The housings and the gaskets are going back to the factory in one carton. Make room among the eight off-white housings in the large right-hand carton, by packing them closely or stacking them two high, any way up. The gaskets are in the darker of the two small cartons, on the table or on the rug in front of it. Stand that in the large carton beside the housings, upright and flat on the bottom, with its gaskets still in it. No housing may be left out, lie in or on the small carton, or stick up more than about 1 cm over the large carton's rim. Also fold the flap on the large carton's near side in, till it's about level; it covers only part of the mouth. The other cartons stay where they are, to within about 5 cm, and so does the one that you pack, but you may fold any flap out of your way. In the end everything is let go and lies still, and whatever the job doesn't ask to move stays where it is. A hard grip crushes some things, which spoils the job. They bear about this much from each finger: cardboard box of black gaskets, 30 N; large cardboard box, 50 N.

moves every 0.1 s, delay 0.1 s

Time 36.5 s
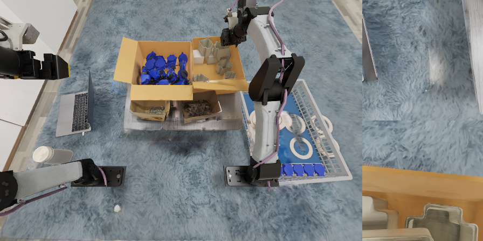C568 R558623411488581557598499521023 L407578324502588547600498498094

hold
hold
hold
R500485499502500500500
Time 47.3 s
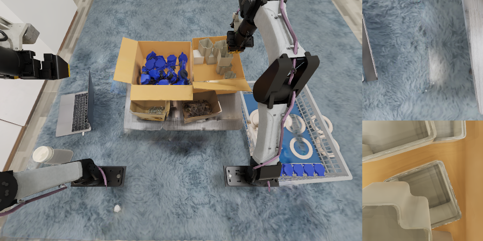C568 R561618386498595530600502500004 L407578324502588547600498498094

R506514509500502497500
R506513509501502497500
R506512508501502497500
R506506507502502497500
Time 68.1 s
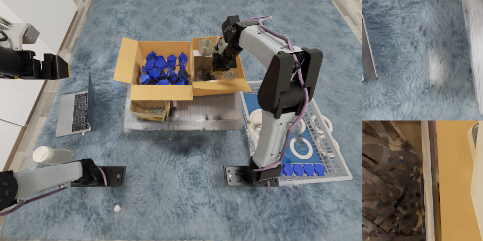C568 R544635373484596521599515507003 L407578324502588547600498498094

R501499501501501500510
R501499501501501500506
R500499502
R500499502
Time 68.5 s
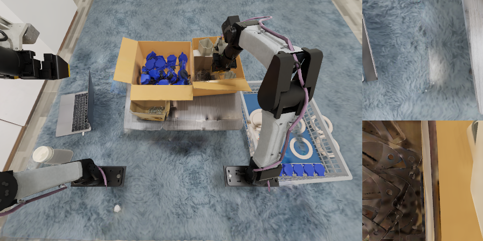C568 R544635373484596521599515507012 L407578324502588547600498498094

R501499502
R501499502
R500499502
R504488495499500499500
R508478489498501499500
R512457488501501498500
R514438490506501498500
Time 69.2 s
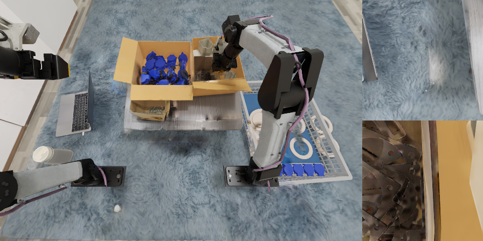C568 R545631371484597520599515507012 L407578324502588547600498498094

R514419489517500495500
R513410487526500491500
R512416471531500490500
R511426462533500490500
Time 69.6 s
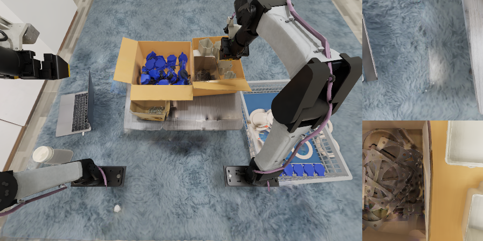C568 R548603367488590543599509509012 L407578324502588547600498498094

R509456450529500493500
R510476448526500496500
R512498444521501498500
R512507442519501499500
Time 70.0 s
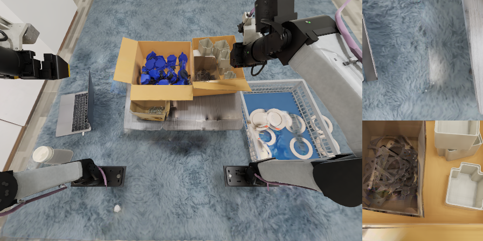C568 R552592343490576564599503512012 L407578324502588547600498498094

R509513451517501500500
R506516460516501500500
R502528482511502500500
R500542496507502500500
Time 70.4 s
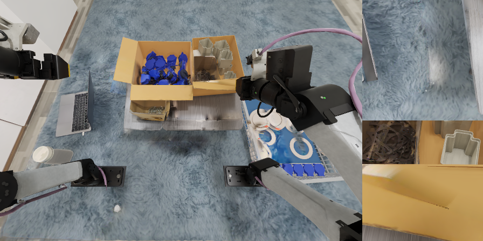C568 R554598325489566574599501514012 L407578324502588547600498498094

R500548507503502500500
R500547511501502500500
R501534510501502500500
R501524509501502500500
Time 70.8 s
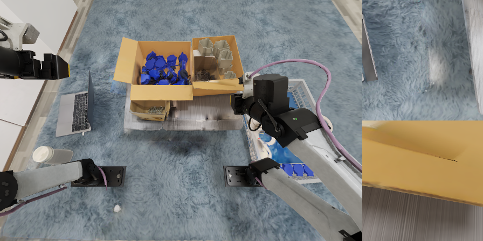C568 R554615324490569572599500514012 L407578324502588547600498498094

R501513507
R501507507
R501504506
R502504505
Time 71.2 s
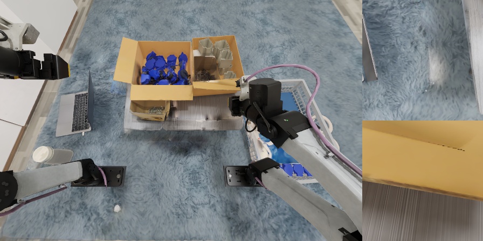C568 R554617325490568573599500514012 L407578324502588547600498498094

R502505504
R502505503
R502505502
R502503502
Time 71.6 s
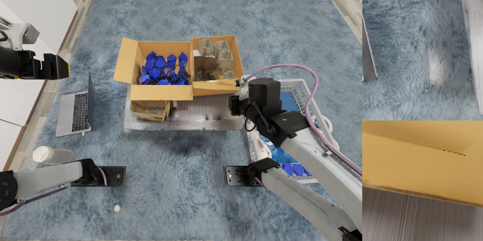C568 R554618325490568573599500513012 L407578324502588547600498498094

R502501501
hold
hold
hold
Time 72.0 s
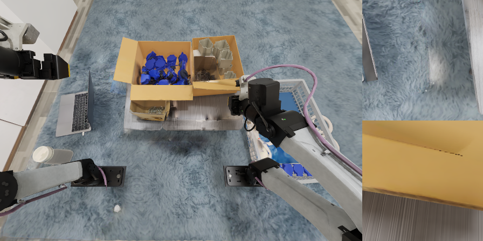C568 R554619326491568573599500512012 L407578324502588547600498498094

hold
R498501509
R497502518
R496498524
R496488527501499500500
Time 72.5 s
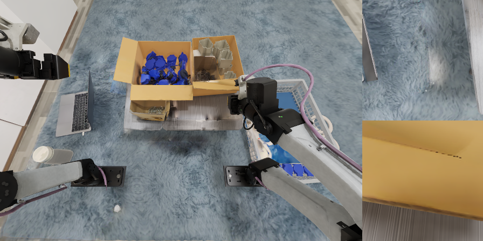C568 R555623328493571570599499511012 L407578324502588547600498498094

R494471528503498501500
R493461529505497501500
R492463528504496501500
R492468527502496500500
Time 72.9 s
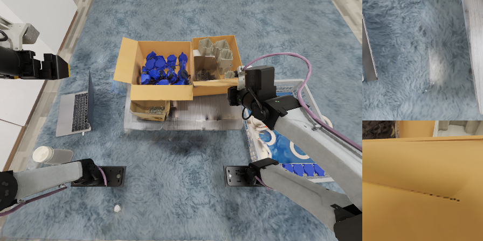C568 R555616336495570572600499508012 L407578324502588547600498498094

R492472528501496500500
R491474529501496500500
R491478531502496501500
R490482533502496501500
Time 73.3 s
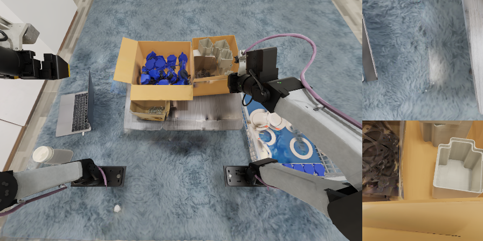C568 R554610345495570572600499508012 L407578324502588547600498498094

R490486534503496501500
R490489535504496501500
R490492534505496501500
R490493534505496501500
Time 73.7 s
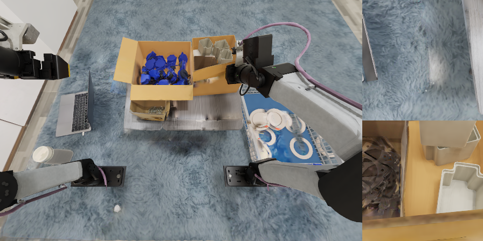C568 R552611354495571571600499508012 L407578324502588547600498498094

R490495533505496501500
R490496532505496501500
R491497529506497501500
R491498527506497501500
